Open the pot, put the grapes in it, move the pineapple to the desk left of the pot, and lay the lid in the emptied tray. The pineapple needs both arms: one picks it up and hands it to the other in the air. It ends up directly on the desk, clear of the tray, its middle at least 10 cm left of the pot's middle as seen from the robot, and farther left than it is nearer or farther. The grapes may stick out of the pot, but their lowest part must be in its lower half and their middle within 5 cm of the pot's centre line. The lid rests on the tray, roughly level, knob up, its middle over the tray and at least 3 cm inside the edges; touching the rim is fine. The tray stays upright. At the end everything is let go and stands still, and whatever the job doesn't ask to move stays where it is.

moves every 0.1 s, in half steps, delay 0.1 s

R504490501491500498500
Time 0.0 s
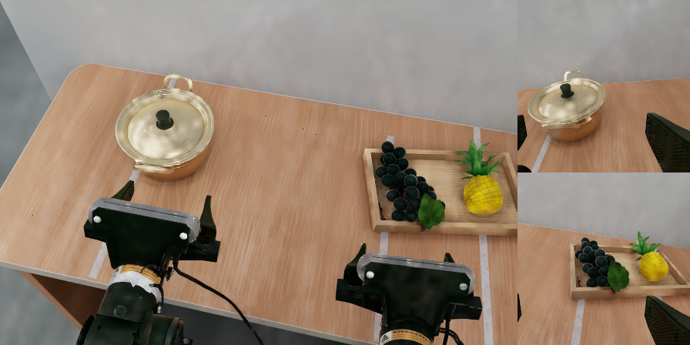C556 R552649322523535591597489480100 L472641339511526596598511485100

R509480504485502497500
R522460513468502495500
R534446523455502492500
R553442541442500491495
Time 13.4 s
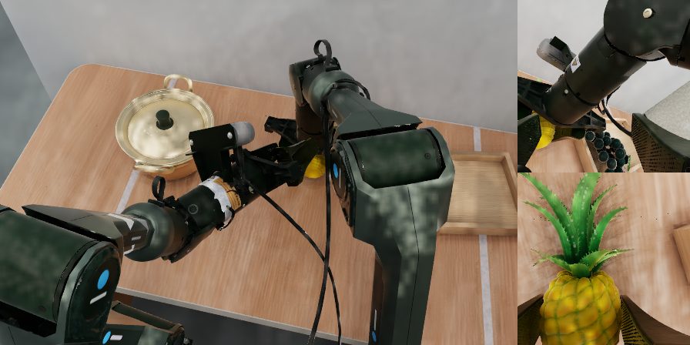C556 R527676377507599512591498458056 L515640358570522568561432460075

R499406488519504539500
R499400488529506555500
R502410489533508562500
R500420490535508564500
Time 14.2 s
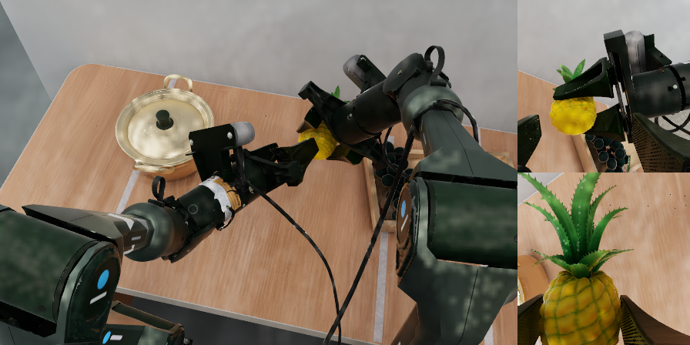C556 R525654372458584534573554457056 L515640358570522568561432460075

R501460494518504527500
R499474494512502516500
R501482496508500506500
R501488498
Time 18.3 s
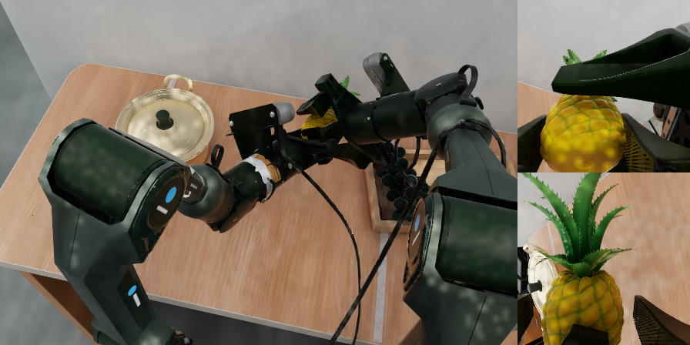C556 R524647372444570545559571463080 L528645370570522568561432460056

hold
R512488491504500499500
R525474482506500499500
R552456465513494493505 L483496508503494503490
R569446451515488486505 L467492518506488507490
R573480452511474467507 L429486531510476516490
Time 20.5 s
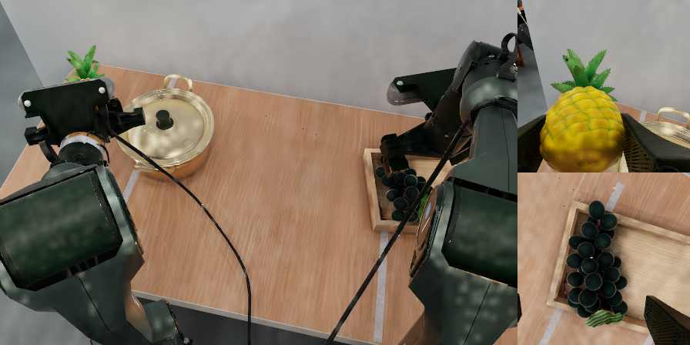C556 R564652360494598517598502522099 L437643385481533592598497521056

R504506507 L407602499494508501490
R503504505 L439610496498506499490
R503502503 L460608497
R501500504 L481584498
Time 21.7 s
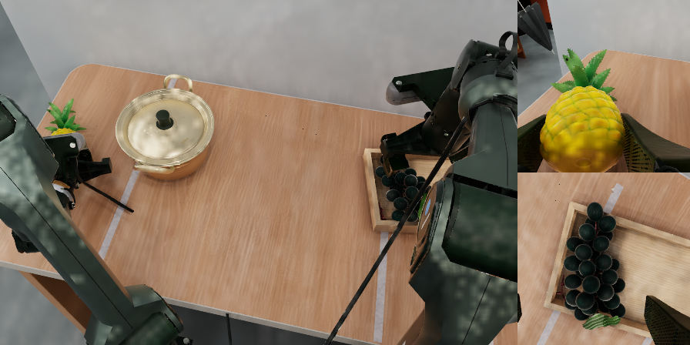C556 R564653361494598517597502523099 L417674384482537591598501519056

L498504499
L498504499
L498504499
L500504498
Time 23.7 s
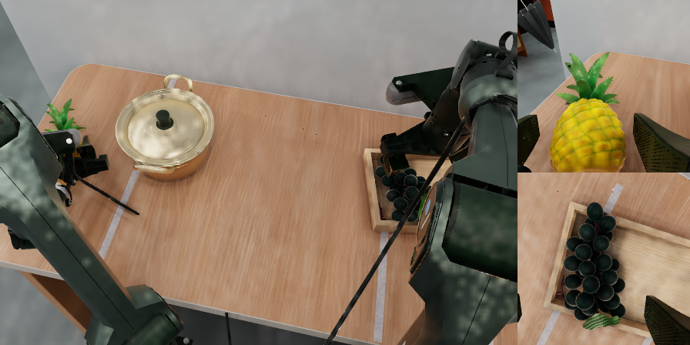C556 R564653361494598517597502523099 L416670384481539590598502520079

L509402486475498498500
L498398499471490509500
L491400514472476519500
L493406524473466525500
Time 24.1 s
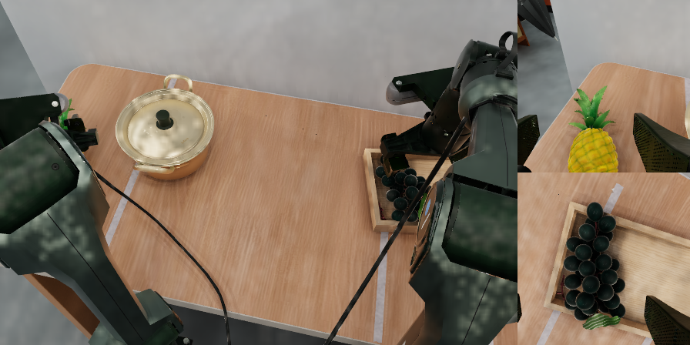C556 R564653361494598517597502523099 L417652383479549584598506521079

L534444523469472515492
L573476516461480501492
L613504502458496485490
L639520490456510477493
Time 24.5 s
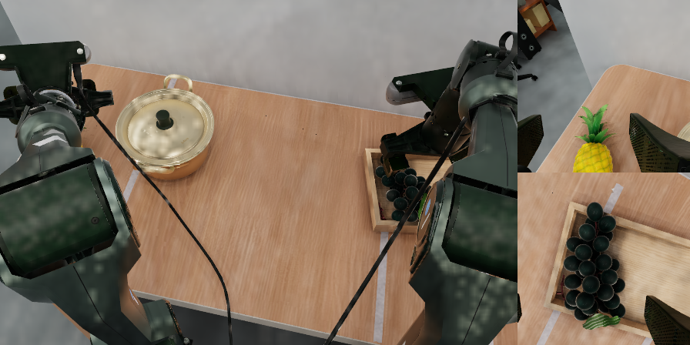C556 R564653361494598517597502523099 L424643387464561570593520531070

L652522481458520471491
L650518475463526472494
L631510474470526476493
L615504475476526477500
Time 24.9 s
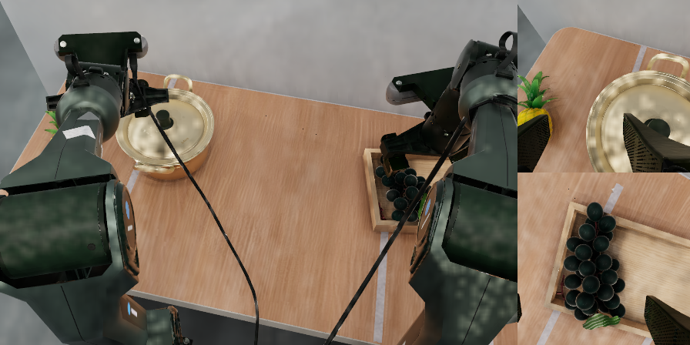C556 R564653361494598517597502523099 L448646384481580556598511517060

L584500481484520483500
L562496486489516488500
L535496492494510493500
L518494496497506497500
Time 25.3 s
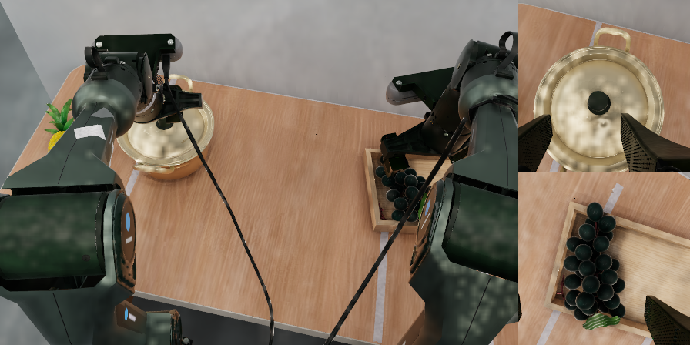C556 R564653361494598517597502523099 L461647380494587549600503506057

L508494500
L504494501
L505494503
L505494503
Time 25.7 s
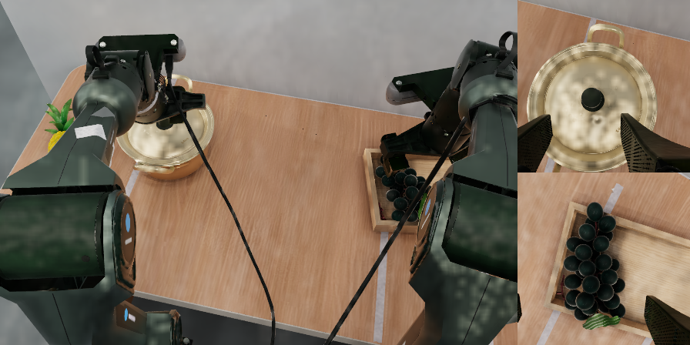C556 R564653361494598517597502523099 L462647380496588548600502505057

L504494501
L502496501
hold
hold
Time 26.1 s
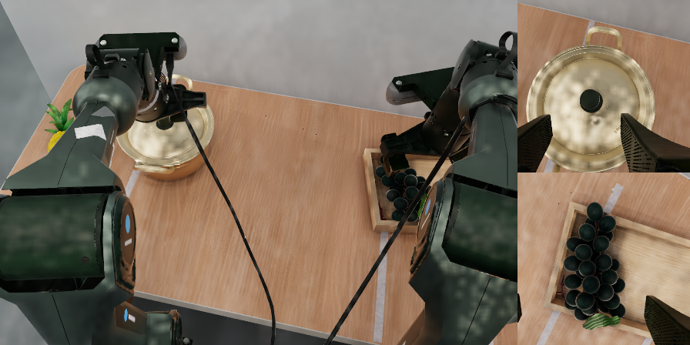C556 R564653361494598517597502523099 L462646380496587549600502504057

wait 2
R499518504 L500514508500500500494
R498536509 L500528516500500500494
R495568513 L499548531500500500492
R493592514 L500566543500500500494
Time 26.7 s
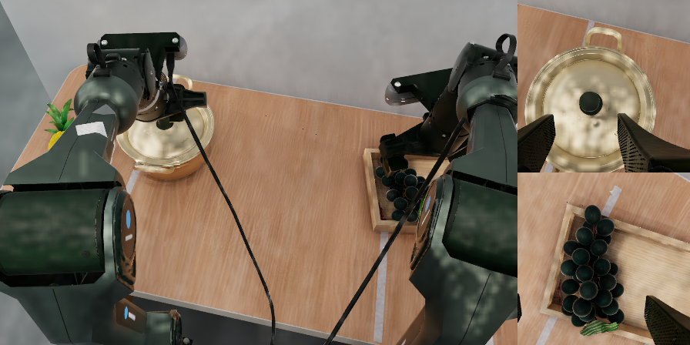C556 R564656363495598518597501523099 L462647382496587549600502504051

R493588512 L499566539
R494574510 L499558531
R496552507 L499544523
R495538503 L500534516
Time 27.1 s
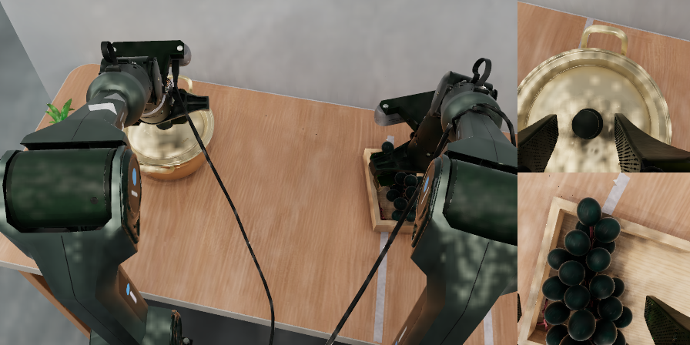C556 R564669365495598517597501524099 L462656387496587548600502504047

R496522499 L500524508
R495512497 L499516504
R495506495 L500512500
R495504495 L500512500
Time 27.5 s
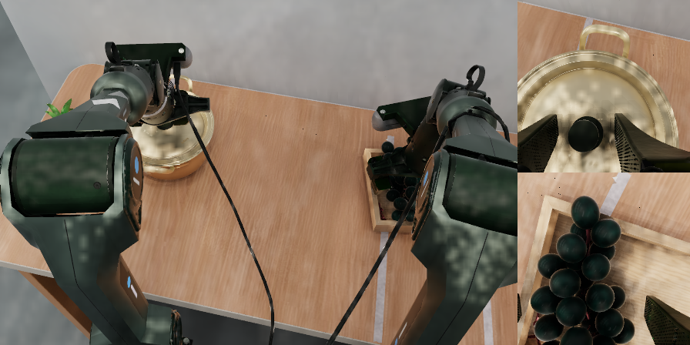C556 R564672366496598518597500524099 L462658389496587549600502504047

R495504495 L500512500
R495504495 L500512500
R497504497498502500460 L500510498500498500460
R498502499500500500460 L500506500500500500460
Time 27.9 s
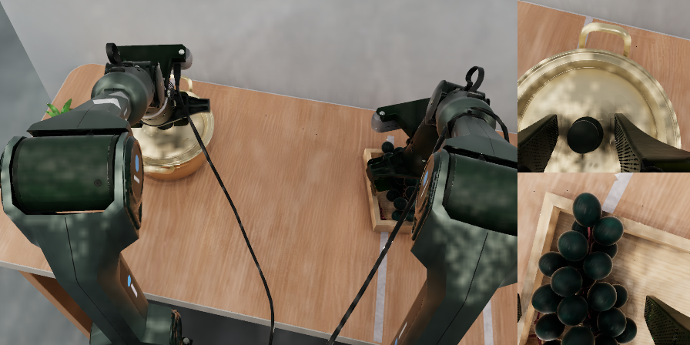C556 R563673365495598517597501524092 L462659389496587549600502504039

R498500500500500500460 L500502500500500500469
R500500500500500500470 L498502500500500500478
R500500500500500500475 L498502500500500500479
R500502498500500500475 L498502500500500500479
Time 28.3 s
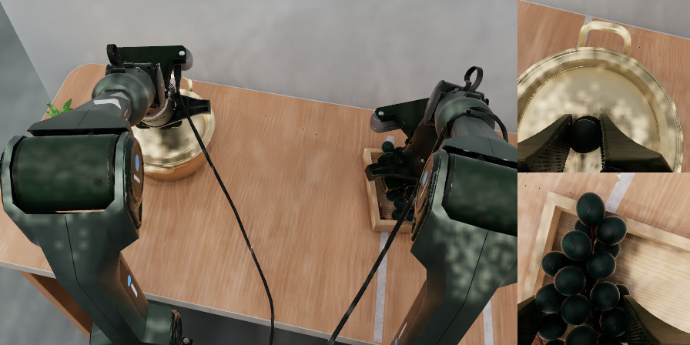C556 R563673365495598517597501524061 L462660389496587549600502504022

R500502498500500500475
R500500500
hold
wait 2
R500480498 L500482498
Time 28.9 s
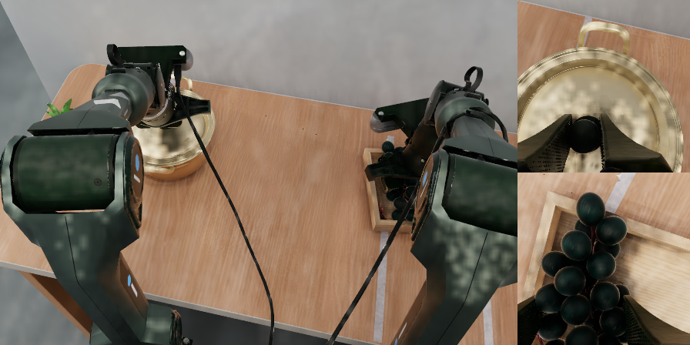C556 R563673365495598517597501524061 L462660389496587549600502504022

R500460500 L498462499
R498414500504500501490 L475426498500492500490
R497370503511498502490 L451392501500486502490
R470350513521492501490 L403402500502474501490
R443352519528488504490 L369428493502462501490
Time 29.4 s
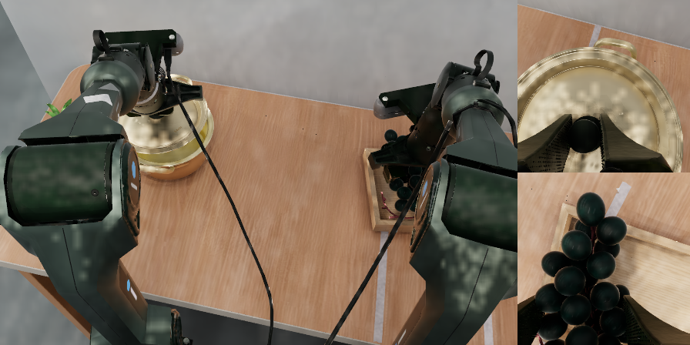C556 R562662365494598519597501524061 L458651390494588548600502509022

R398396528528486506490 L350454481500458502490
R362436534525486509490 L348466474500456502490
R343462539523486511490 L368472471500462502490
R341472539523488511490 L386478469500466502490
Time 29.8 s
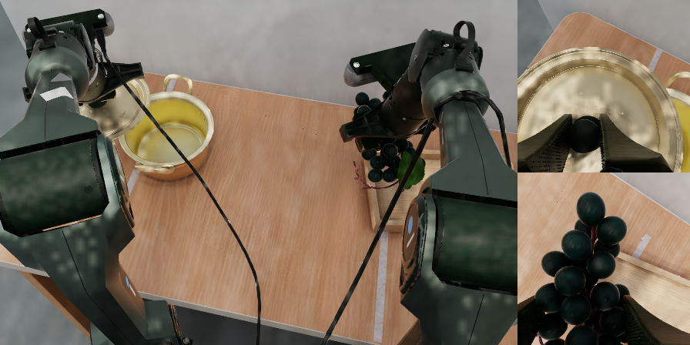C556 R545647370489595530595501533061 L434644388483587546595501532022

R343472541525488511490 L416480474500476502490
R344470542525488511490 L437482478499482502490
R346470544525488511490 L466484487499490502490
R347472548525488511490 L484484491
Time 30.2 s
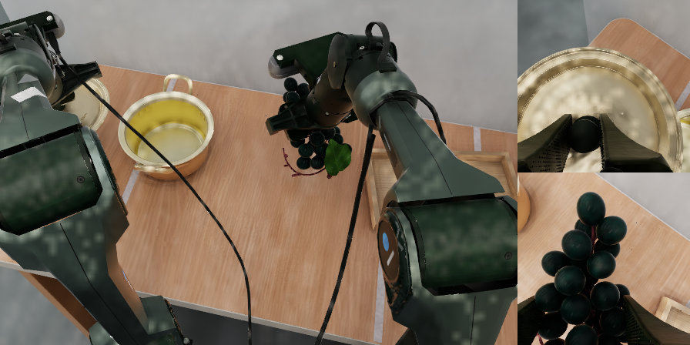C556 R517646375481590538592503540061 L421643384477587543589501546022

R347472550525488511490 L493484496
R345472550527488510490 L495484497
R347470550527488510490 L495484497
R347470550525488511490 L495486497
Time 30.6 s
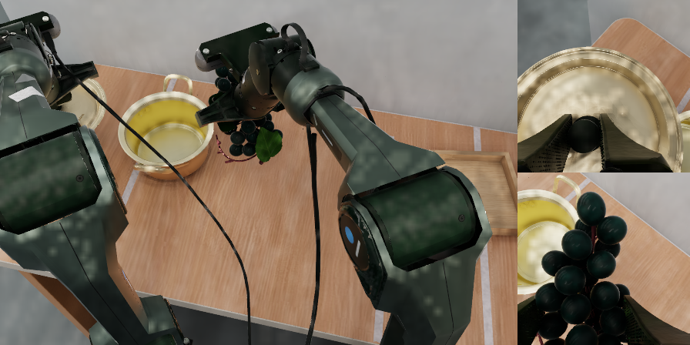C556 R491645382472585546588503547061 L420643384476588542588501547022

R365470546523488509490 L498488499
R382470542522490507490 L498490499
R415472532518492506490 L500492500
R438472527515494505490 L500494500
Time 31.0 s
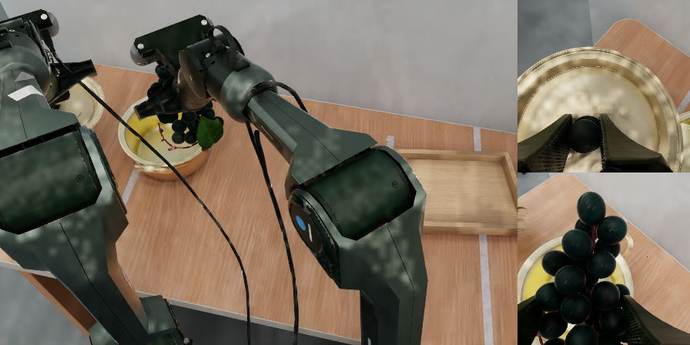C556 R469644387466579551585503553061 L419642384476588542588502547022

R465474518513496503490 L500496500
R483474516511498504490
R495474513509500502490
R497474513509500502490
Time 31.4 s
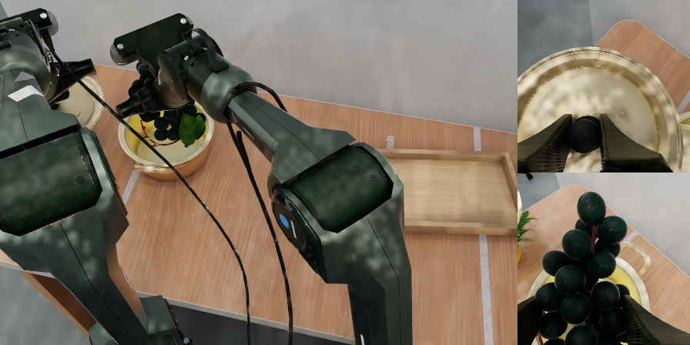C556 R463644389464577552584502555061 L419642384476587542588502547022

R498474511509500502490
R498476511509500502490
R498478509506500501490
R497482507
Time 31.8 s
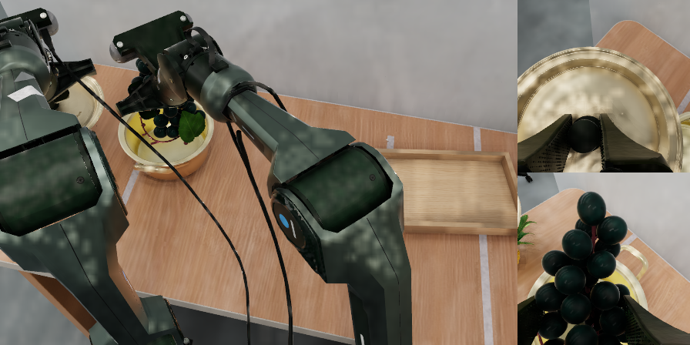C556 R463643390464577553584501555061 L419642384476587542588502547022

R499488502
hold
hold
hold
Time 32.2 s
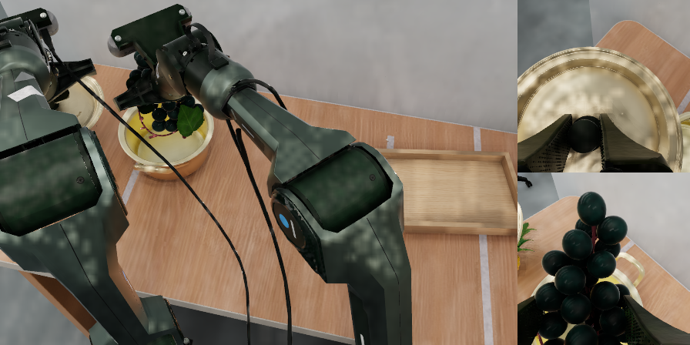C556 R462641391464575555584500555061 L419642384476587542588502547022

hold
R494514501
R485524506
R481556508
R480586511500498502490
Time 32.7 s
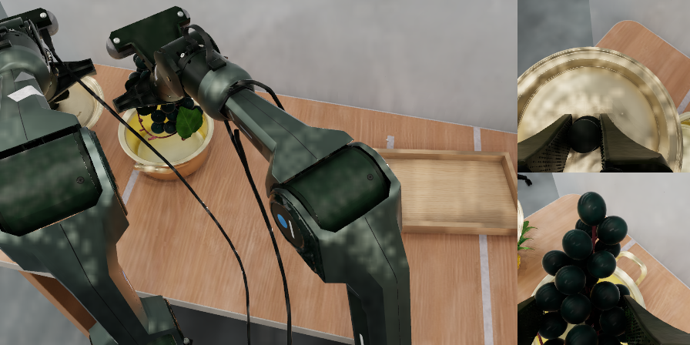C556 R461643391464575555584500555061 L419642384476587542588502547022

R487598507
R495602503
R499582502
R499562502
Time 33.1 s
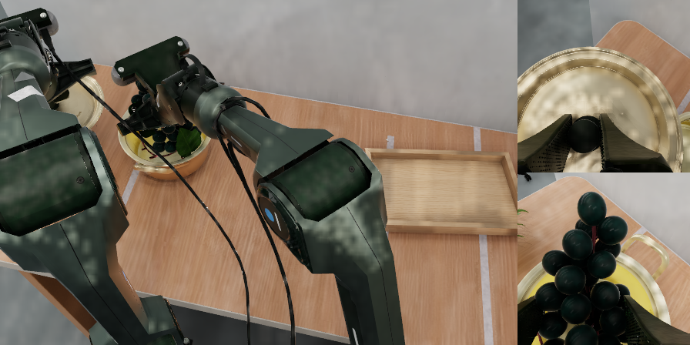C556 R460657391463576554583501555061 L419642384476587542588502547022

R499544504
R499534504
R500524502
R500516502
